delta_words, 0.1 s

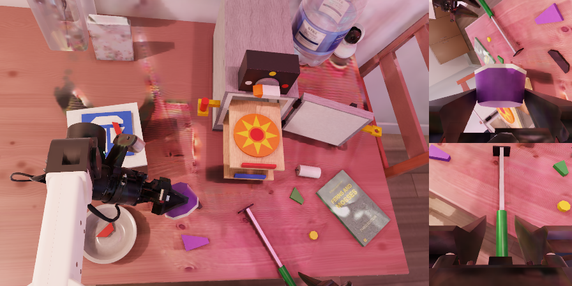R 299 795 20, -37 65 67, 86 -4 51, 37. L 17 638 161, 82 58 2, -55 77 34, 58. Camera 847, 14 91 39, 99 -15 0

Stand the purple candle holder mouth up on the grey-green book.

R up 2 near 3 tipnear 1 ccw 1 open 1 L right 1 up 2 near 3 tipnear 1 tipright 1 close 11
